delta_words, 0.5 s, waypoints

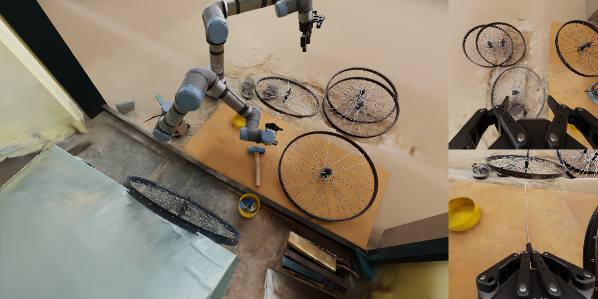R 293 1193 765, 19 87 45, 93 0 -38, 1. L 513 813 1212, 31 94 -15, -44 0 -90, 87. Camera 1251, 0 86 51, 100 0 0

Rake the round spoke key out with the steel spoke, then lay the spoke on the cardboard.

R left 66 up 145 near 51 tipnear 7 cw 27 tipleft 10 close 1 L right 0 tipaway 0
